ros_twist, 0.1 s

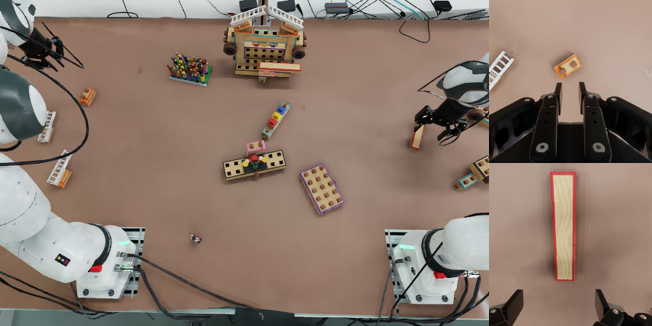R 396 -582 80, -23 14 -96, -38 -93 -4, 83. L 583 708 210, 8 0 -100, 64 -77 5, 23. Camera -49 58 1044, 33 1 -95, 1 -100 -1

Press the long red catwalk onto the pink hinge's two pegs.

right_twist: {linear: {x: 0.002, y: -0.002, z: 0.006}, angular: {x: 0.00, y: 0.00, z: -0.02}}
right_gripper: {position: 0.083}
left_twist: {linear: {x: 0.000, y: 0.000, z: 0.000}, angular: {x: 0.00, y: 0.00, z: 0.00}}
left_gripper: {position: 0.023}
